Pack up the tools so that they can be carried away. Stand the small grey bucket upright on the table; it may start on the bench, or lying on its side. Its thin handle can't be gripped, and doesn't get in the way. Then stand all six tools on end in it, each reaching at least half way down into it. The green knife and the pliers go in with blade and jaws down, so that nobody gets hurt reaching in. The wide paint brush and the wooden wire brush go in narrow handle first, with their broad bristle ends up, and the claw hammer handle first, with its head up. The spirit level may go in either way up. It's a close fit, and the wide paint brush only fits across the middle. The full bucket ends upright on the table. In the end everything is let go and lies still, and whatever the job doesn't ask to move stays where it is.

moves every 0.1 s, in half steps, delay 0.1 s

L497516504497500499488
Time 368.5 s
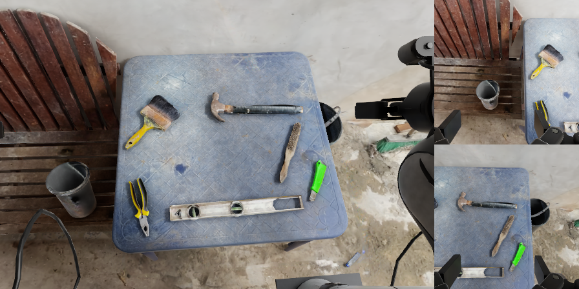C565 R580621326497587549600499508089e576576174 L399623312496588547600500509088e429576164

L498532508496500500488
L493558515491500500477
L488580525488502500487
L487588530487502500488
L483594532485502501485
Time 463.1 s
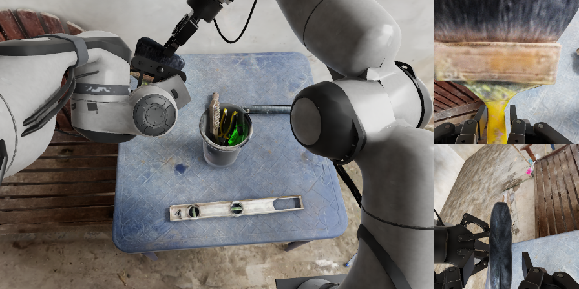C565 R472652383436556448488560579062e557596309 L458676365478578559593536488032e432552249

R485512490
R488508495
R486508496505502504500
R484508495505502504500
R481510494505502504500
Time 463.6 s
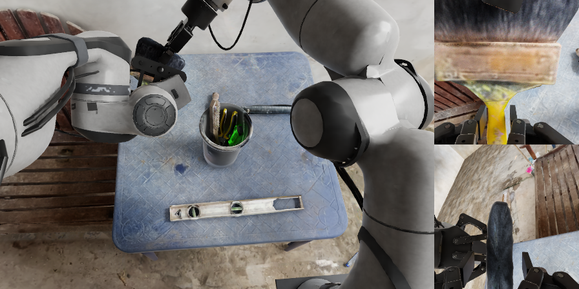C565 R469655380436557448488560579062e557594308 L458676365478578559593535488032e432552249

R481510494
R485506497
R488502500
R491498505
R492496507503502505500
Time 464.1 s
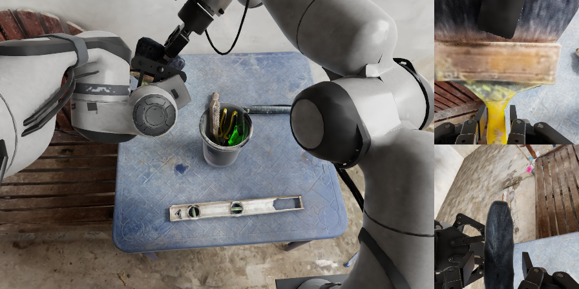C565 R468657378437557448488560579062e556593307 L458676365478578559593535488032e432552249

R493496508503502505500
R493496508503502505460
R492496507503502505460
R493496504500502504460
R496498502499502503460
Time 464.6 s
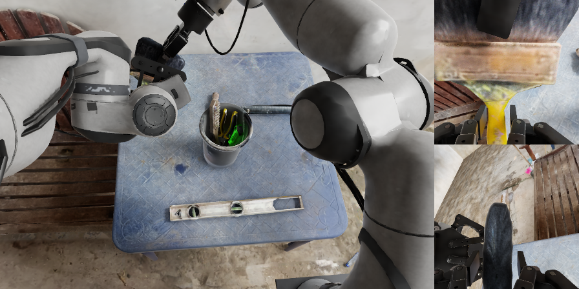C565 R467657379436557449488558580046e556592307 L458676365478578559593535488032e432552250

R498498501500500500460
R500500500500500500468
R502500499500500500470
R502500499500500500471
R502500499500500500471
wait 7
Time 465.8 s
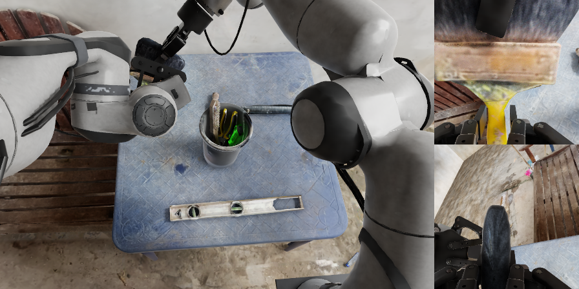C565 R467657379435556449488558580029e556592307 L458676365478578559593535488032e432552250

hold
L500498500500500500524
L500498500500500500524
L500498500500500500524
L500500500500500500516
L501490493500500500507
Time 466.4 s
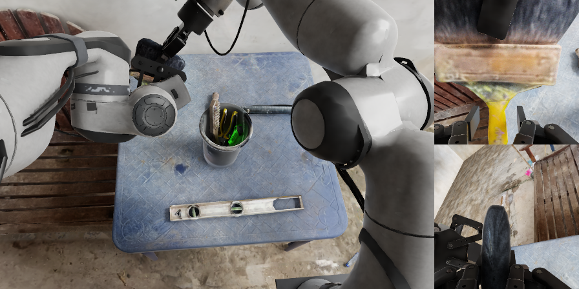C565 R467657379435556449488558580029e556592307 L458676365478578559593535488053e431552249

L504482486
L510460467
L513442449
L512450450
R509492495504500498490 L490448448497494504500
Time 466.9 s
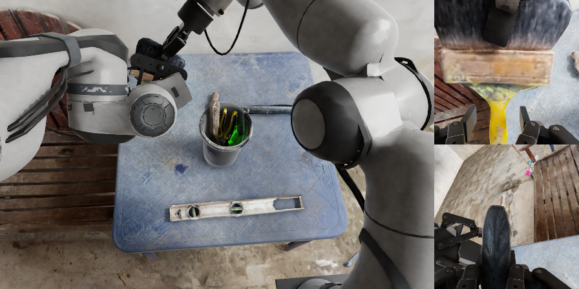C565 R467657379435556449488558580029e556591306 L460671364480577560593534488056e429551246

R519486489506502494490 L469450447495490503500
R540476481515504490490 L439462458495484503500
R555466472521506484490 L418472467495480503500
R562464464522506481490 L412482477495480503500
R574460453524506478490 L415492482494480501500
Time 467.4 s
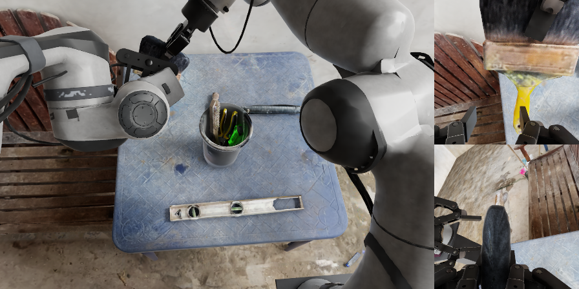C565 R471653379435561454491554584029e558584302 L453662359475576560594535494056e422549236

R582460446528506476490 L424498487494482501500
R582466446530504475490 L437500489494484501500
R585466442531504474490 L459502488494490501500
R585464442530506472490 L477504487494494501500
R580466447530506475490 L491506487494496501500
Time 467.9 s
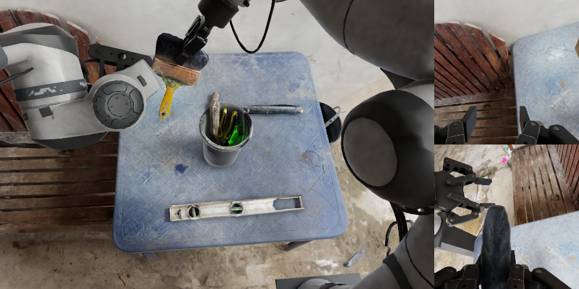C565 R483644373441574468501541591029e562565285 L441661359471577557594534502056e418548233

R580464447531506474490 L495506487494496501500
R581462449531504474490 L496506489494498501500
R577464453531504474490 L497504490
R579468452533504473490 L499502494
R582472453535506472490 L500500496
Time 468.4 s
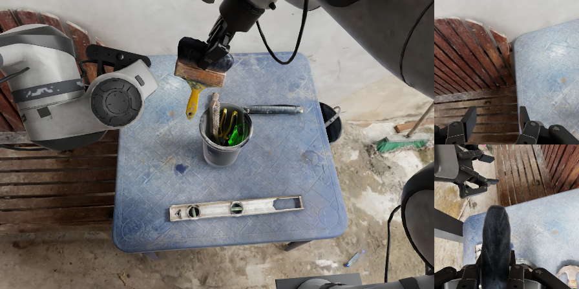C565 R498637365451585484510524597029e566553264 L440662358470578555594534503056e418548233

R567480461530506475490
R557504467525506479490
R546522475522504481490
R537534484518504483490
R529532491515502485490
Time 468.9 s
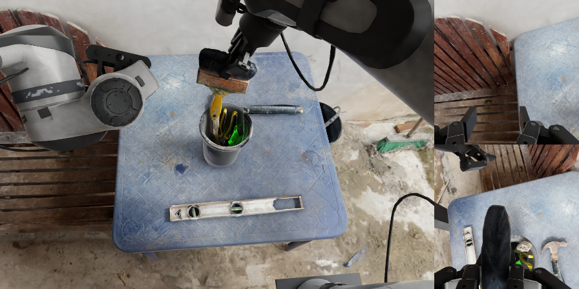C565 R510636357460591498515509598029e568548246 L440661357470578554594535502056e418548233

R517526498511500487490
R506518503510498490490
R499514507510498492490
R496510509510496492490
R494508510510496492490
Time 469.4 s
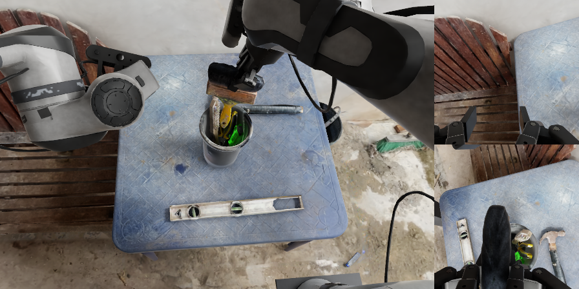C565 R514643355463593502518505598029e569548242 L440661357470578554594535502056e418548233

R492508511510496492490
R491506509508496493490
R490500510508494493490
R488494511508494493490
R487490514508494493490
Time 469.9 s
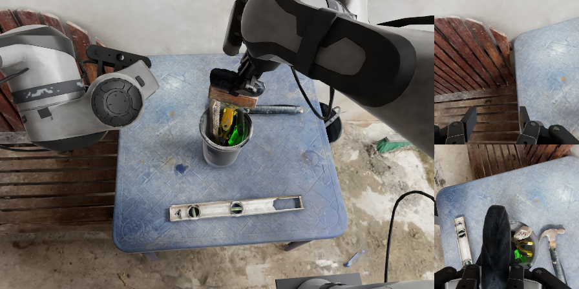C565 R515646354464593503519504598029e569548242 L440661357470578554594535502056e418548233

R487488514506494494490
R487488514506494494490
R487488514506494494490
R486488512506496494490
R488488511
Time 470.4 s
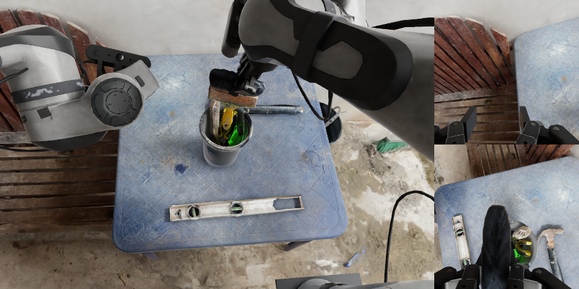C565 R515646355465594505517501599029e569548241 L440661357470578554594535503056e418548233

R492490511
R498494508
R500500504
R501504502
R501504502
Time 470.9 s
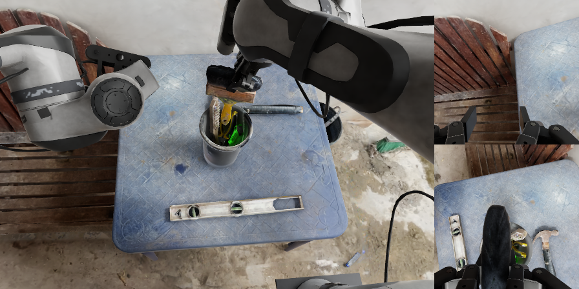C565 R513644356466594507516499599029e569548241 L440661357470578554594535503056e418548233

R501504502
R501504502
R501504502
hold
hold
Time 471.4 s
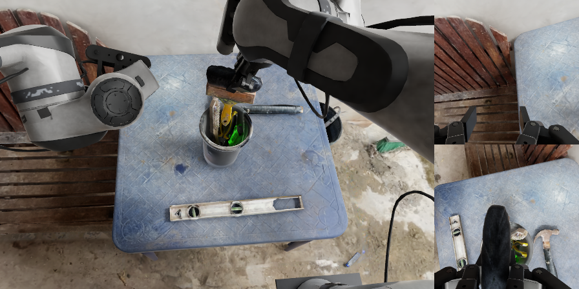C565 R513645356467594506517500599029e569548242 L440661357470578554594535503056e418548233

hold
hold
hold
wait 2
R501504497498504501490 L511510494498504501507
R501508497498510501490 L521520488496510502507
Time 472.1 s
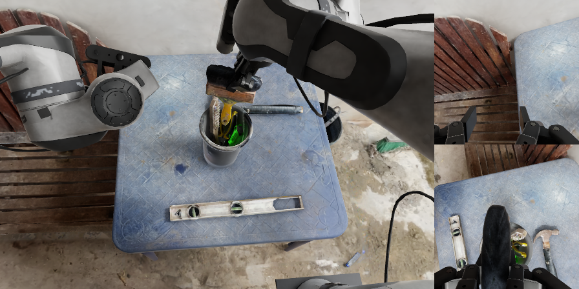C565 R513645356467594506517500599029e569548242 L440661357470578554594535502057e418548233

R501520497498514501490 L539538476492520502512
R499530498500516500490 L552556467488528502507
R499536498503516501490 L552558467487530500505
R499546498504512500490 L556564465485532501507
R495552496504508500490 L558566464485534501507
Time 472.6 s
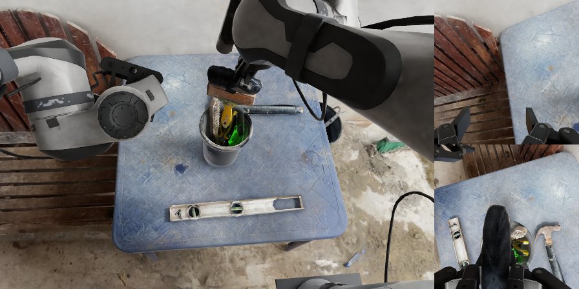C565 R514648357467594506524502597029e568548243 L447668353476581553593535490071e419548234

R494554494503506501490 L561568462485534501507
R493558495 L565570460485536501500
R492560498 L567572459483536502500
R490560499504502503490 L565570460486536503500
R487562498505502504490 L567572459485538501500
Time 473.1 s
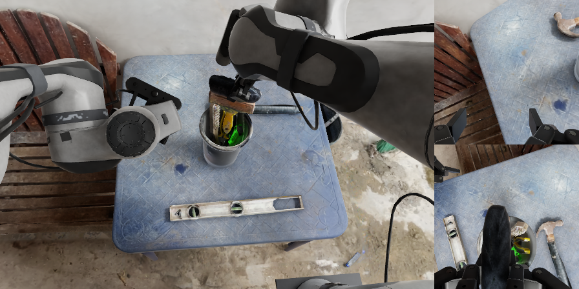C565 R515657357469595507526502596029e568549247 L458679345485586549589533468078e423549239

R487564498505500504490 L567574459483538502500
R487562498507500505490 L564572458483538502500
R489562497507500505490 L566574457483536502500
R491562496507500505490 L567574456482536501500
R490560494505498504490 L568574458482536501500
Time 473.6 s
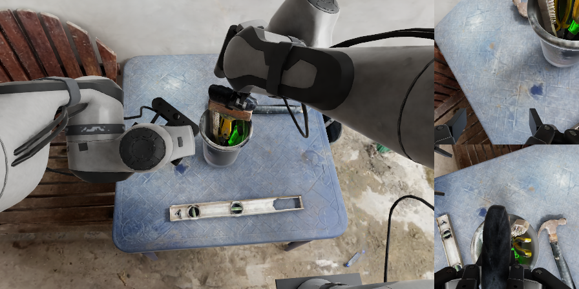C565 R515667358469595507527502596029e566550252 L469691338494590543579531447078e430551245

R491562496505498504490 L569574460482536501500
R491562496505498504490 L570576462484536500500
R492562498506500503490 L571574463484534500500
R494562497506500503490 L571576463484536500500
R493562495506500503490 L574576464484536500500
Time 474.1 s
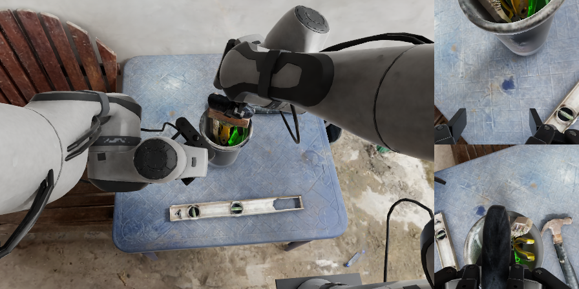C565 R514678358468595507527502596029e565551259 L480702329502594535565525428078e437554253

R494560494506498503490 L572576465484536500500
R495560496505498502490 L570576466484536500500
R495560496 L570578466483536498500
R495560496 L568576465483534498500
R495552496506500503490 L569576464482534496500
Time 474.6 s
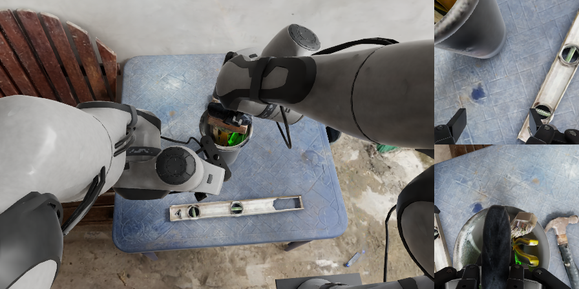C565 R514688358468595507527502596029e564554266 L492714321506597525547519414078e445560261

R495546496506500503490 L571576463480534497500
R496538497505500502490 L574574464482534496500
R496524497 L570574466483534498500
R496512497505500502490 L565570469483530498500
R496504500505500502490 L558562473486526499500
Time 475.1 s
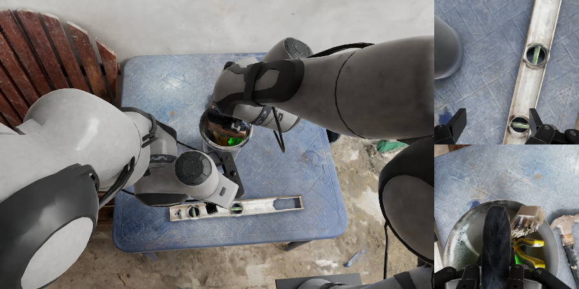C565 R514696358468595506527503596029e562556271 L503726314510599513528510404078e449568271

R496500500506500503490 L549552478487522498500
R496500500506500503490 L537540484490516499500
R496500500506500503490 L530532488491514500500
L526526490493510499500
R502502495 L525522491493510499500
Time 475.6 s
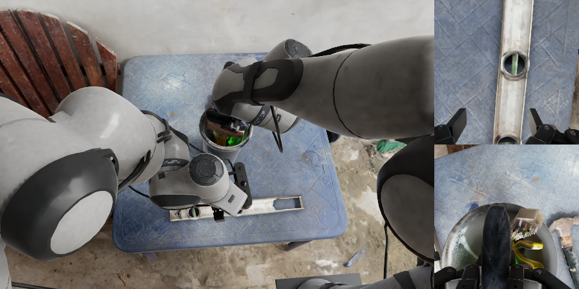C565 R513696358467594508527501596029e562557271 L510734310511599506516504401078e451575278

R505502493 L523520492493508499500
R505502493 L520520491493508499500
R504500495 L520518491493508499500
R503498496 L520518491493508499500
R502496499 L517514493495506498500
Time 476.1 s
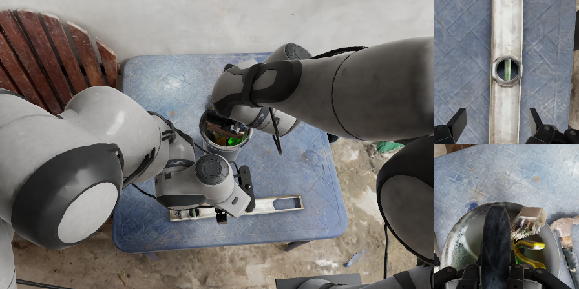C565 R514697358467594509527500596029e562557271 L513737308511599503511502401078e451578281

R502496499 L513510495
R500496500 L510508497
R500496500 L508504498
R500496500 L508504498
R500496500 L508502498
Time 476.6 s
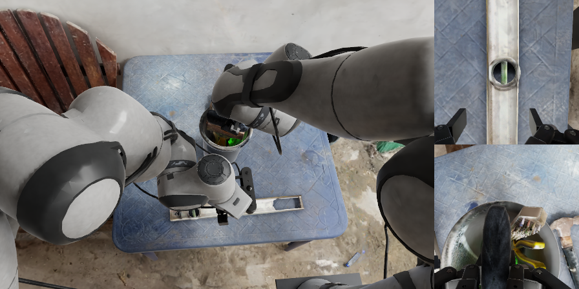C565 R514697358467594509527500596029e562557271 L514738307511599502509501400078e451579282

R500496500 L508502498
R500496500 L504502500
R500496500
hold
hold
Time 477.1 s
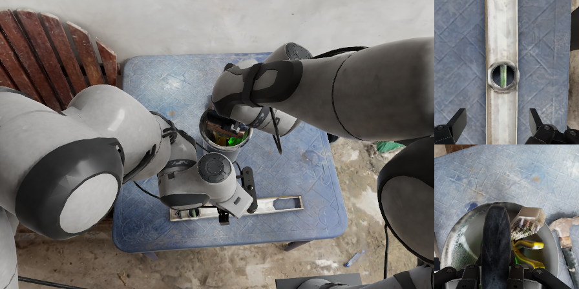C565 R514696358467594509527500596029e562557271 L515738307512599501509500400078e450580283

hold
hold
hold
R501500497499500498514 L499508498
R501500497499500498510 L499518498
R501500497499500498510 L502536499
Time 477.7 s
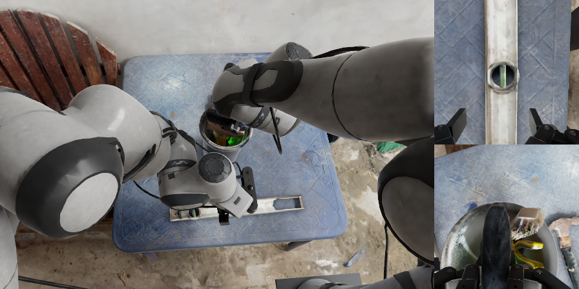C565 R514696358467594509527500596032e562556271 L515738307512599501509500400078e451581283

L504554500
R504490495 L507560501
R508480493 L512558500
R518452490 L512544500
R526428488 L511530503
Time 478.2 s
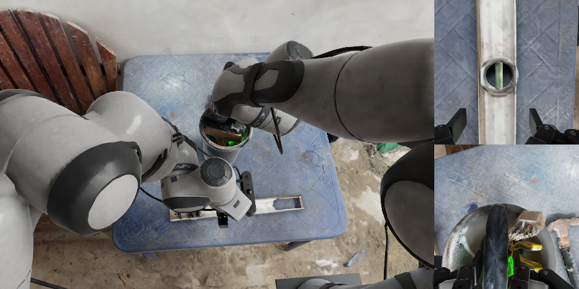C565 R514694358467594510527500596040e563556269 L515746306510599499508499400078e455585285

R528432489 L508516507
R544428492499504498500 L507506508
R555430493499506498500 L504502507
R553446494497508499500 L503500505
R566458500497512499500 L503500505
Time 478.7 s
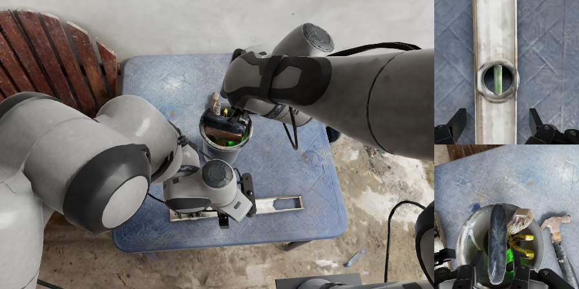C565 R519682358466594510528499596040e565552260 L515749306511599499508499400078e457588286

R573472504496514497500
R573484508496516497500
R567490509496514497500
R547494506497510499500
R537496505497510499500 L500500500500500500460
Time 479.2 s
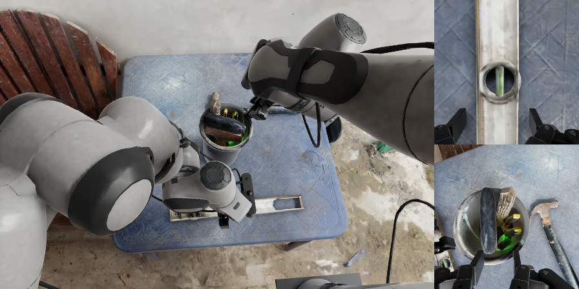C565 R530676359467594513535500594040e568550254 L516749307512599501509500400078e458588285

R531498503499508498500 L500500500500500500460
R530498504499508498500 L500500500500500500460
R530498504499506498500 L500500500500500500460
R529498507499506498500 L500500500500500500460
R528498505499506498500 L500500500500500500460
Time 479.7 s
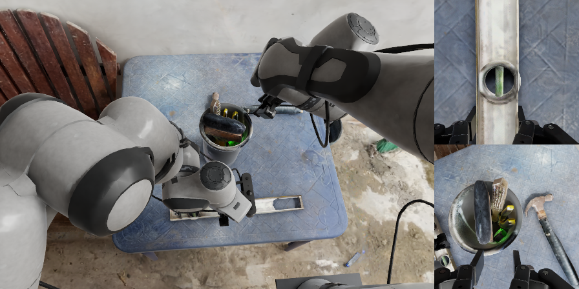C565 R535675360468594514539500592040e569550252 L516749307512599501509500400048e458588285

R526498506497506499500 L500500500500500500460
R525498504496506497500 L500500500500500500460
R518498504
R514500504
R508500502
